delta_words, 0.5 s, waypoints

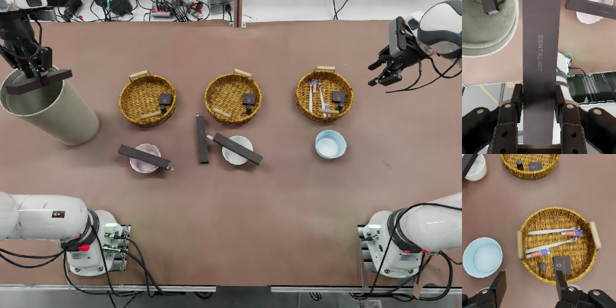R 468 783 575, -41 91 6, 16 0 99, 60. L -540 636 460, -2 87 -50, 99 -4 -12, 35. Camera 1054, -1 94 35, 100 1 0

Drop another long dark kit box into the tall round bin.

R right 0 open 1 L left 115 down 34 away 56 tipnear 8 ccw 10 tipleft 4 close 35
